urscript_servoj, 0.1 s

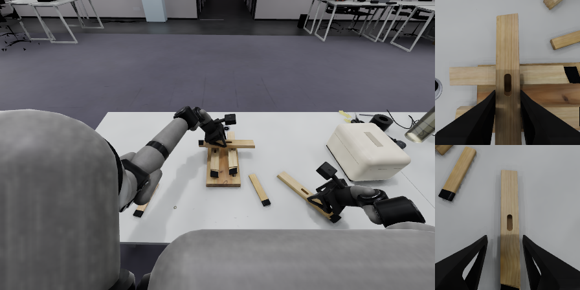R joints 47 42 37 -148 3 49 -58, 359 -283 51, 45 37 -81, 62 -78 -1, 54. L joints -27 15 -25 -77 -24 16 -77, 589 30 78, -2 -57 -82, -100 2 1, 34. Torso joints 640. Base. Camera 63 61 613, 69 0 -72, 0 -100 0
servoj([0.8205, 0.7387, 0.6536, -2.5884, 0.0549, 0.8485, -1.0069]) # right
rq_move(103) # right
servoj([-0.4715, 0.2568, -0.4378, -1.3417, -0.4206, 0.2774, -1.3445]) # left
rq_move(160) # left
set_torso([0.640])
set_base([0.000, 0.000, 0.0000])

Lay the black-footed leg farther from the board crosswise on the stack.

servoj([0.7869, 0.7453, 0.5681, -2.5384, 0.0330, 0.8241, -0.9582]) # right
rq_move(100) # right
servoj([-0.4715, 0.2434, -0.4321, -1.3095, -0.4315, 0.2550, -1.3445]) # left
rq_move(201) # left
set_base([0.000, 0.000, 0.0003])
